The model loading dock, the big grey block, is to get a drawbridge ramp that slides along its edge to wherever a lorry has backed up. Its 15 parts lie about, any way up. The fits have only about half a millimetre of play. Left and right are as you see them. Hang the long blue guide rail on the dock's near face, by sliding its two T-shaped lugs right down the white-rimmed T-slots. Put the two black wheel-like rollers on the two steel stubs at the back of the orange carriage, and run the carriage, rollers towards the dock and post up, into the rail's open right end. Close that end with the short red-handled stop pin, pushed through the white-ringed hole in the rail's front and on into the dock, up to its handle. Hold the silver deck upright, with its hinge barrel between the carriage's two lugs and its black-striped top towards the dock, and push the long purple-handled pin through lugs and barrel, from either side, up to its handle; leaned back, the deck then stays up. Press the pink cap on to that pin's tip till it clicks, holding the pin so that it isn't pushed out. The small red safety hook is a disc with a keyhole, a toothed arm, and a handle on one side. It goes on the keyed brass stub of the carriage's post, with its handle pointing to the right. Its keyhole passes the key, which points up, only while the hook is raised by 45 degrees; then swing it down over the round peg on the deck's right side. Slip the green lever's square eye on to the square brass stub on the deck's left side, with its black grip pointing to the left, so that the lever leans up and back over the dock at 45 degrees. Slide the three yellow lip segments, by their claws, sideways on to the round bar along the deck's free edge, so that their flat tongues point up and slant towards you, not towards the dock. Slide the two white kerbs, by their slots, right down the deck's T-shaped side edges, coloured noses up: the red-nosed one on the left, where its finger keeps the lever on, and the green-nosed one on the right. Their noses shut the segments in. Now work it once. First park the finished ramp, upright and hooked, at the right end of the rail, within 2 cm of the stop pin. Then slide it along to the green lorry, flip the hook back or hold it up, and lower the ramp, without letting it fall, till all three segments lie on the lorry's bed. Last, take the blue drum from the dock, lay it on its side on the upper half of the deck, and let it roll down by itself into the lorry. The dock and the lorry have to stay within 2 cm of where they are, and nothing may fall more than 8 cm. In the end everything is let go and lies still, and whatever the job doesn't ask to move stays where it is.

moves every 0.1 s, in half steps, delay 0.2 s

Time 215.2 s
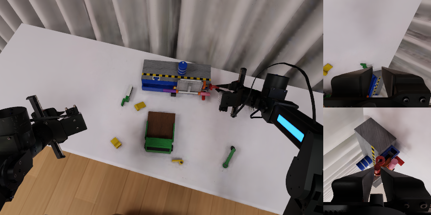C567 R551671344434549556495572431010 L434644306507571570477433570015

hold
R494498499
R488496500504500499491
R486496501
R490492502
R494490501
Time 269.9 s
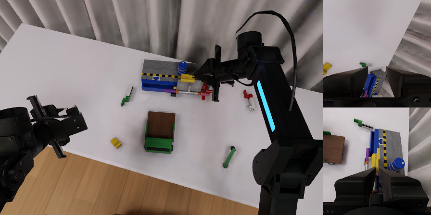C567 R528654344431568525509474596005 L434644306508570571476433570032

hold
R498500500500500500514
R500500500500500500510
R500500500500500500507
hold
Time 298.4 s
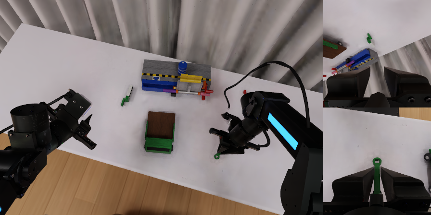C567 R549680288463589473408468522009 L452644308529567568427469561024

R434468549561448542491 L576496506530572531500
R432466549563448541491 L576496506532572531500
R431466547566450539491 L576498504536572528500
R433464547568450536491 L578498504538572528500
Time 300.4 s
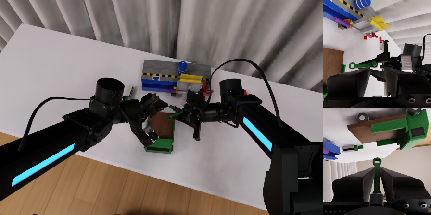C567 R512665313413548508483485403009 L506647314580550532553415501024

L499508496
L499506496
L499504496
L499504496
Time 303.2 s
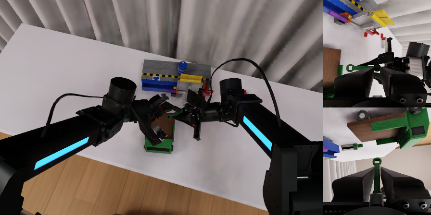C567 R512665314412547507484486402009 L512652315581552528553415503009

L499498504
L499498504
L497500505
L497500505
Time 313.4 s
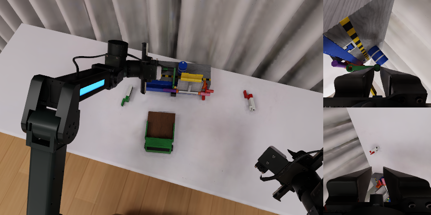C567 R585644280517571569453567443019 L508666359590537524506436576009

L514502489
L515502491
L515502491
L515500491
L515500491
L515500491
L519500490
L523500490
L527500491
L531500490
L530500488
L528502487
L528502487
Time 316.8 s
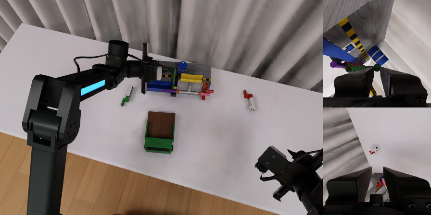C567 R585644280517571569453567443019 L508666359590537524506435576009

L493502495
L493502497
L495504497
L495504497
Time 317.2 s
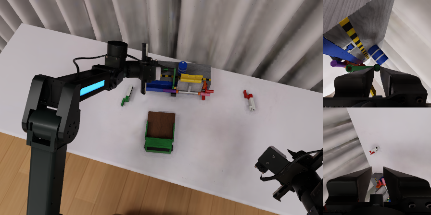C567 R585644280517571569453567443019 L508666359591535524506435576009

L495504497
L495504497
L496504499
L496504499
L496504501
L496502503
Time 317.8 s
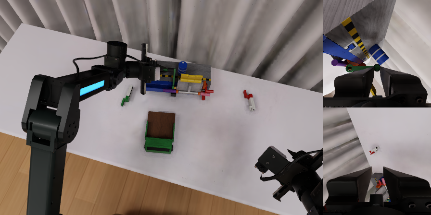C567 R585644280517571569453567443019 L508666358591534523505435576009

L496500503
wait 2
L496502503
L494502503501498504492
L496502501
hold
L498496502
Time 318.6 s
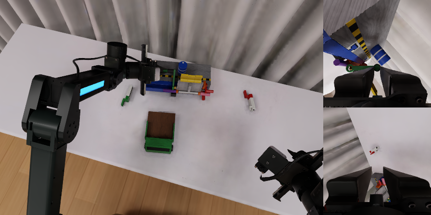C567 R585644280517571569453567443019 L507667358591535522506436577009

L498496502
L498496502
L498494502
L500494502
L500496500
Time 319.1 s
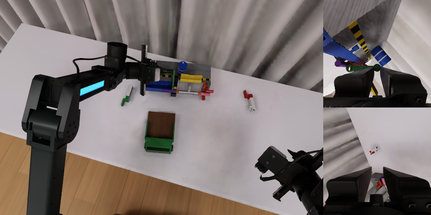C567 R585644280517571569453567443019 L507668358590536523506436577009

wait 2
L502500500
L504498499
L506498501502502498492
L506498501
L508498501
L510500498
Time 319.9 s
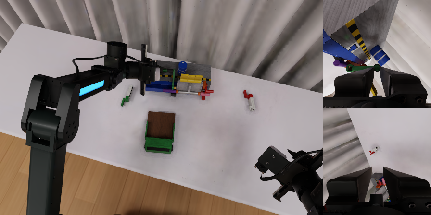C567 R585644280517571569453567443019 L507667358590536523506436576009

L512502498
L514502497
L517502495
L519500490500504498492
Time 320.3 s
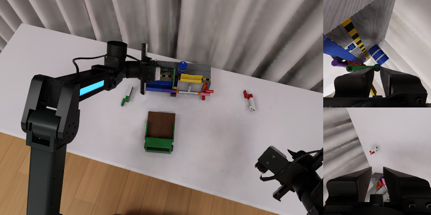C567 R585644280517571569453567443019 L507666358590535524506435576009

L523500490500506498492
L524500487500506498492
L524498487500506498492
L522500488500506498492
L519502490
L515502493500504498492
L515502493
L515502493
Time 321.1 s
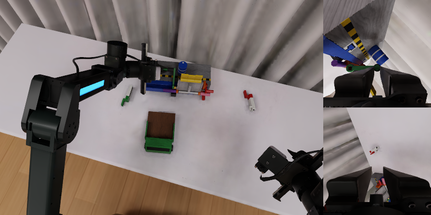C567 R585644280517571569453567443019 L507666359590536524506435576009

L515502493
L515502493
L515502493
L515500493
L515500491
L515500491
L519500490
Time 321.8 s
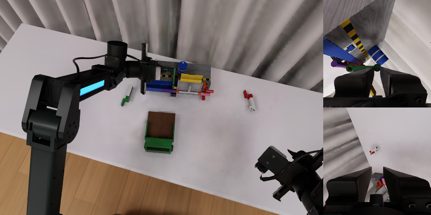C567 R585644280517571569453567443019 L508666359590536524505435576009

L523500492
L527500491
L530500488
L528500489
L528500489
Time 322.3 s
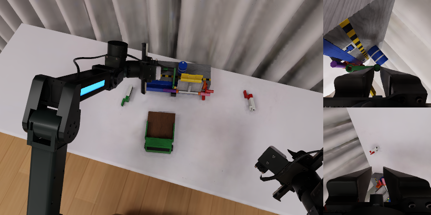C567 R585644280517571569453567443019 L508666359590535524505435576009

L526500487
L526502487
L526502485
L526502485
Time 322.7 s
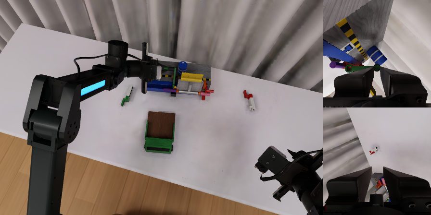C567 R585644280517571569453567443019 L508666359590535525505435576009

L526502485
L526502485
L522502486
L516502487
L512502486
L508502486
L508502486
L510502488
L510500488
L508500488
L510500488
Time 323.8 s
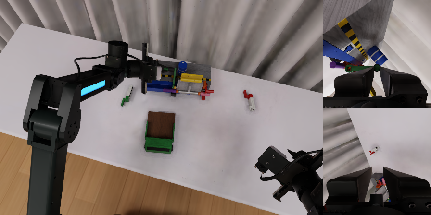C567 R585644280517571569453567443019 L508666359590535524505435576009

L510500488
L510500488
L510500488
L504500489498502500492
L499500492496498501492
L493500495496496501492
L489498498496494501492
L491496498
L492496501
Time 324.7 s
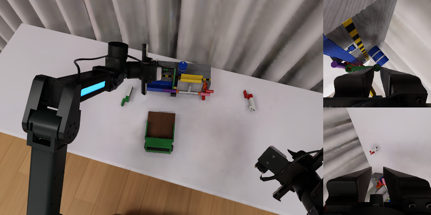C567 R585644280517571569453567443019 L508667359590536525504436576009

L494496501
L494496501
L494496501
L494496501
L494496501
L494498501
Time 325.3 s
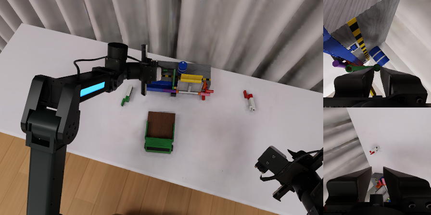C567 R585644280517571569453567443019 L507667358589536526504436577009

L494498503
L494498503
L496500503
hold
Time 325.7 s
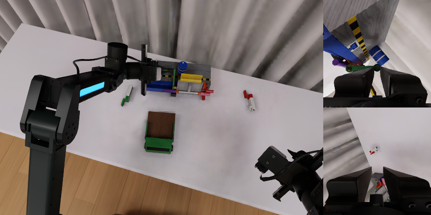C567 R585644280517571569453567443019 L507667358589536526503436577009

hold
L500498502502500502492
L502498500
L504498499505502503492
L504500501
L508500501
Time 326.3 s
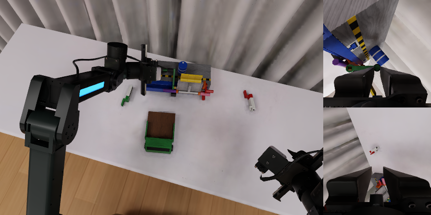C567 R585644280517571569453567443019 L507666358589537526504436577009

L510502498
L511504496
L513504495
L517502493
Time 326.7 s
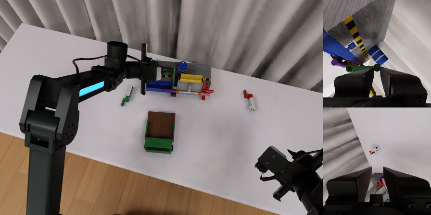C567 R585644280517571569453567443019 L507666358589537526504435576009

L521500490500504500492
L522500488
L526498487
L524498487
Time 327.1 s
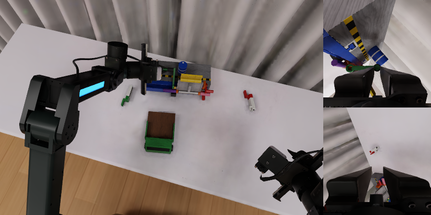C567 R585644280517571569453567443019 L507666359589537527504435576009

L524500487
L521500490
L517500493502502500492
L517502493
L517500493
L517500493
L517502493
L517502493
L517502493
L517500493
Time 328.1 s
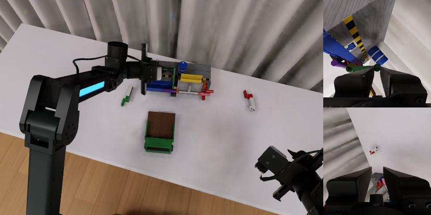C567 R585644280517571569453567443019 L507666359589537527504435576009

L517500493
L521500492
L527500491
L531500490
L535500490
L534500488
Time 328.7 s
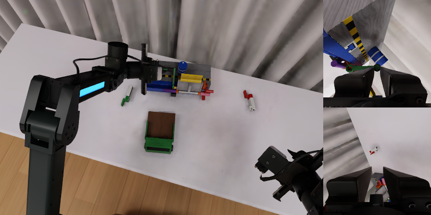C567 R585644280517571569453567443019 L507666359588538528504435576009

L534500486500506498492
L534500484498508498492
L531500482498508498492
L531502482500508498492
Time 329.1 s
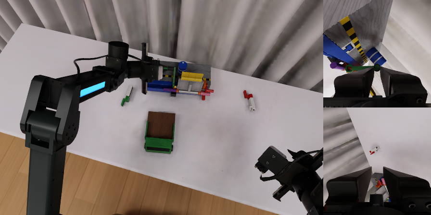C567 R585644280517571569453567443019 L508666360588538529503435576009

L531502482500508498492
L531502482500508498492
L531502482500508498492
L527502483500508498492
L523502481500508498492
L519502482499508496492
L515502483499508496492
L515500483500508498492
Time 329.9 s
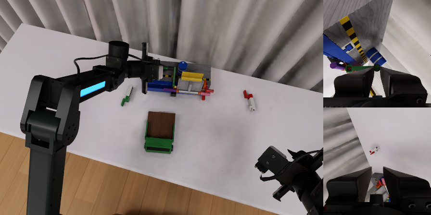C567 R585644280517571569453567443020 L508666360588538529503435576009

L515500483500508498492
L516502485500508498492
L516500485499508496492
L516500485497508496492
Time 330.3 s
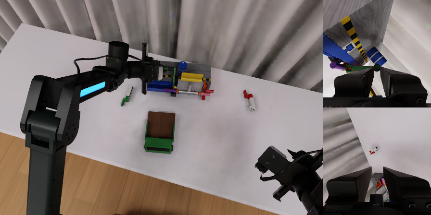C567 R585644280517571569453567443020 L508666359588538529504435576009

L516500485497506496492
L516500485497506496492
L516500487497506496492
L516500487498508498492
L516500487498508498492
L516500485499506496492
L516500487499506496492
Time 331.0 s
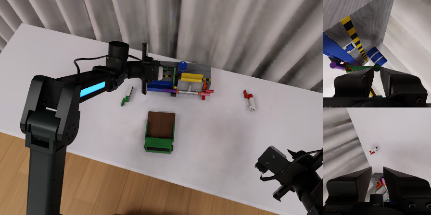C567 R585644280517571569453567443020 L508666359588538529504435576009

L514500487497506496492
L514500487498506498492
L514500487498506498492
L508500490497506496492
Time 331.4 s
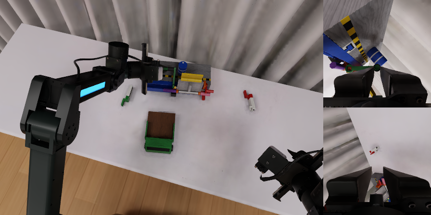C567 R585644280517571569453567443020 L508666359588538529504434575009

L504502491495506497492
L502502491495506497492
L497504492495506497492
L491504496495504497492
L491504498495504497492
L492506499
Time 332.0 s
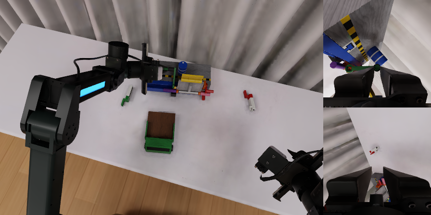C567 R585644280517571569453567443020 L508666359589537527504435576009

L492506501
L492506501
L492506501
L492506501
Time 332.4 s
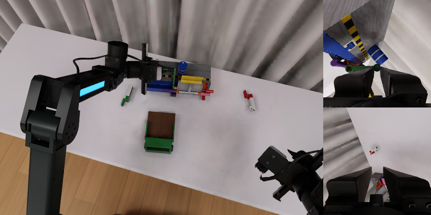C567 R585644280517571569453567443020 L508666358590536526504436576009

L492506501
L492506503
L492504503
L494504503
